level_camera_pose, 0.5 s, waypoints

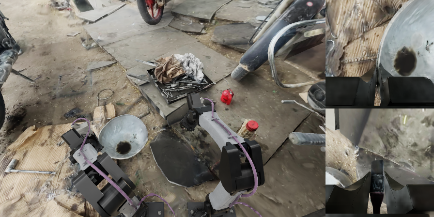R 124 682 440, -6 88 46, 79 33 -52, 24. L -335 720 341, -15 73 67, 88 -21 42, 4. Camera 763, 0 77 64, 100 -1 0
R531670360494588546579533448024 L416680335485573567588479542004

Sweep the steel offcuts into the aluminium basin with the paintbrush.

R543673365499569572592530473000 L420684335494572569586469540024
